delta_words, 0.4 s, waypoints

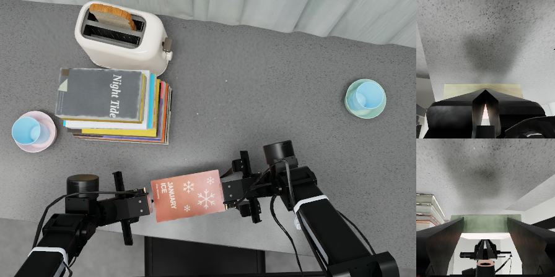R 63 845 -44, -69 71 -13, 16 -2 -99, 60. L -133 843 -74, 69 71 13, -19 1 98, 0. Camera 961, 2 99 10, 100 -2 0

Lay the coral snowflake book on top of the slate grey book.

R left 59 up 109 away 19 tipnear 2 ccw 1 tipleft 10 close 1 L left 15 up 109 away 27 tipright 10
